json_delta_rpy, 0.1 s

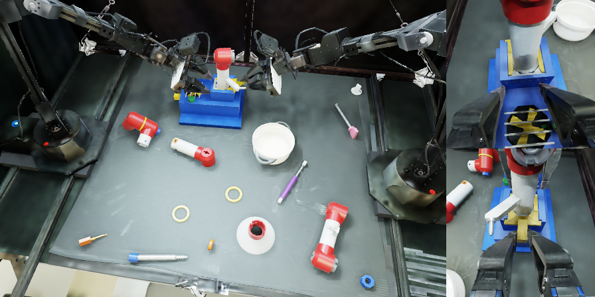R 228 -11 109, -7 86 -50, 100 10 2, 13. L 230 98 90, 4 -81 -59, -100 -4 -1, 48. Camera -426 -59 777, 53 9 -84, 15 -99 -2

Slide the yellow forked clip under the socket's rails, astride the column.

{"right": {"position": {"x": 0.1, "y": -1.0, "z": 0.0}, "grip": 0.00}, "left": {"position": {"x": 0.3, "y": -2.2, "z": 0.6}}}
